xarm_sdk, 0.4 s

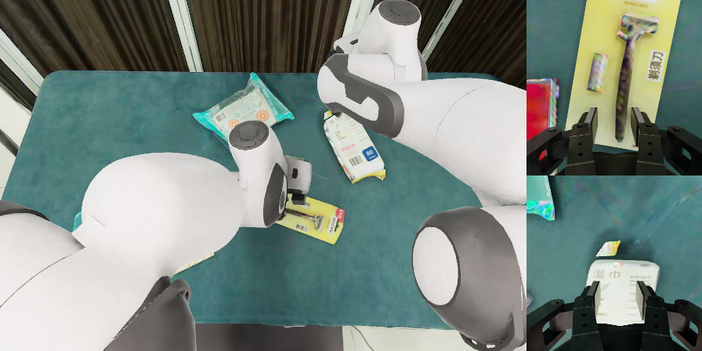R 740 -166 104, 11 7 -99, 54 -84 0, 36. L 497 -21 24, -2 -21 -98, -100 9 0, 33. Camera 203 -8 849, 41 4 -91, 8 -100 -1
right.set_servo_cartesian([740.3, -166.1, 104.1, -179.9, -7.4, 33.0])
right.set_gripper_position(357)
left.set_servo_cartesian([496.6, -20.6, 24.2, 179.9, -12.0, -95.4])
left.set_gripper_position(325)

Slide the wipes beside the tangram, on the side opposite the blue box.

right.set_servo_cartesian([786.6, -137.3, 86.9, -179.8, -11.0, 31.7])
right.set_gripper_position(360)
left.set_gripper_position(0)
